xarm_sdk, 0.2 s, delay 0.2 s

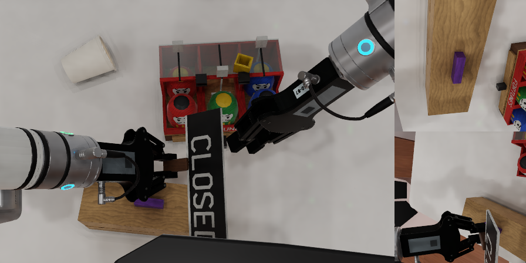R 271 -50 289, -21 64 -74, 11 -74 -66, 23. L 277 47 196, 15 -61 -78, 98 -4 21, 16. Camera 105 21 764, 36 -3 -93, -8 -100 0
right.set_servo_cartesian([270.8, -50.1, 289.4, -138.1, 5.0, 13.0])
right.set_gripper_position(312)
left.set_servo_cartesian([277.3, 46.7, 195.8, 164.6, 35.9, 78.6])
left.set_gripper_position(210)

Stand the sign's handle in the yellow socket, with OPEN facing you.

right.set_servo_cartesian([270.8, -50.0, 289.4, -138.2, 5.0, 13.0])
right.set_gripper_position(296)
left.set_servo_cartesian([276.8, 43.7, 196.9, 164.3, 36.0, 77.9])
left.set_gripper_position(0)
